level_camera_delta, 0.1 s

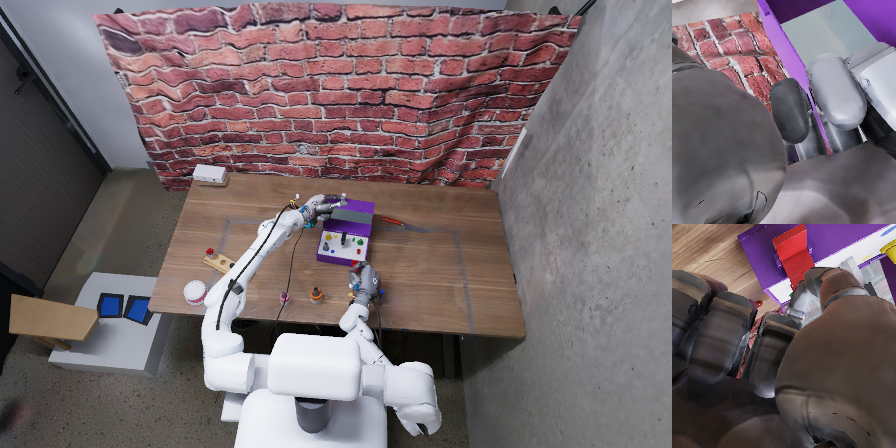R 98 1354 713, -38 66 65, -86 0 -50, 0, tips -50 -161 227, -51 -164 227, -28 -144 134, -8 -148 132, 10 -153 129. L 55 1212 909, 98 18 -10, -6 70 71, 95, tips -80 113 217, -84 227 215, -32 146 134, -10 144 129, 6 152 117. Camera 1440, 2 83 56, 100 -2 0

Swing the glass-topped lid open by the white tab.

R500500500500500500500t500500500 L501506497499500501500
